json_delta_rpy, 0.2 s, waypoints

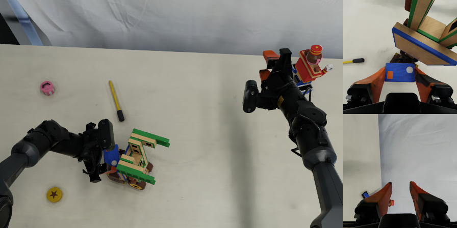R 487 -255 297, 91 20 -35, 36 1 93, 47. L 303 141 89, 11 -52 -84, -97 -23 1, 68. Camera -17 -42 989, 46 2 -89, 4 -100 0

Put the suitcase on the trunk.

{"right": {"position": {"x": -0.1, "y": 0.0, "z": 0.1}, "grip": 0.46}, "left": {"position": {"x": -1.9, "y": -3.0, "z": -4.6}, "rotation": {"roll": -0.7, "pitch": 0.0, "yaw": -0.1}, "grip": 0.26}}
